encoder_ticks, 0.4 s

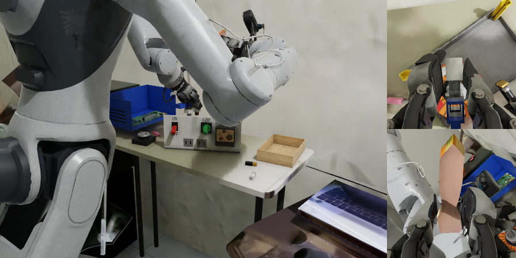R joints -73 -47 80 -99 26 -34 60, 399 -131 348, 19 98 9, 71 -8 -70, 35. L joints -16 -99 46 -95 -98 41 48, 431 -42 131, 70 -8 -71, -11 -99 0, 19. Camera -517 -756 445, 75 58 -32, 61 -79 0
1222,1516,2956,922,2349,1664,2731,35,1870,917,2577,967,935,2511,2591,19

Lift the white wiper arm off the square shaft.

1222,1516,2956,922,2349,1664,2731,0,1837,922,2565,943,917,2515,2589,0
